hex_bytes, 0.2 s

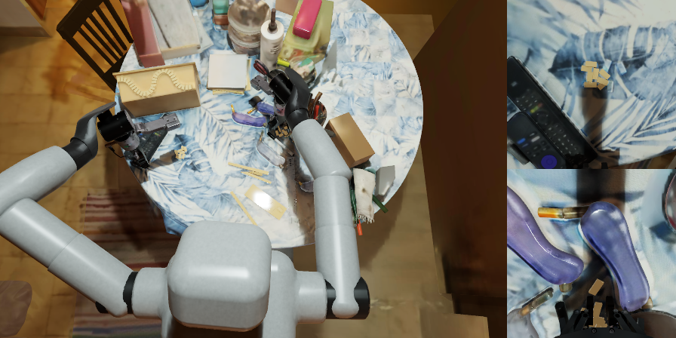R 93 1167 527, 0 100 0, 78 0 62, 16. L -366 1091 376, 0 100 0, 45 0 -90, 16. Camera 1177, 0 96 29, 100 0 0

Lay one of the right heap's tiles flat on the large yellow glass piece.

80380C7E47FE80280AC9F800800800800800800C89
